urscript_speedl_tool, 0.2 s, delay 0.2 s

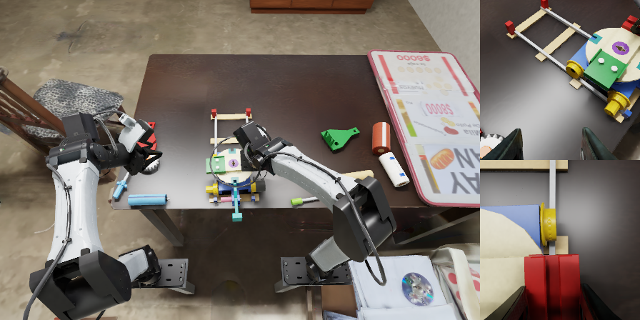R 60 718 427, -3 87 49, 100 -1 9, 36. L -235 596 385, 55 62 56, 71 0 -70, 41. Camera 843, 1 86 51, 100 -2 0

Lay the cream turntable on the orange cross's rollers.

speedl(in_tool([-0.015, -0.006, 0.020, 0.00, 0.00, 0.00]), a=5) # right
rq_move(255) # right
speedl(in_tool([0.000, 0.000, 0.000, 0.00, 0.00, 0.00]), a=5) # left
rq_move(149) # left
